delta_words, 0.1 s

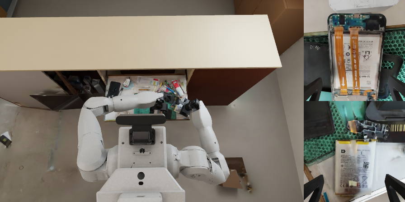R 240 1359 402, -33 93 14, 41 0 91, 84. L 53 1370 387, -2 99 -16, -100 -1 6, 89. Camera 1404, 0 95 32, 100 0 0

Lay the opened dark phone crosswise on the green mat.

R right 0 open 1 L down 12 near 6 tipaway 0 open 1
